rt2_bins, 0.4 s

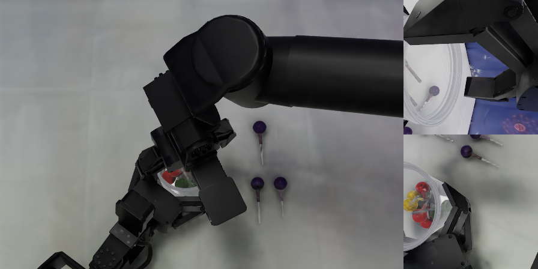R 348 21 105, 1 0 -100, -40 92 0, 106. L 357 14 54, 77 -62 -17, -63 -78 0, 98. Camera 157 8 862, 29 -1 -96, -5 -100 0

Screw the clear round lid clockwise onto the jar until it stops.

0 127 128 123 128 128 128 0 128 128 128 128 128 128 65
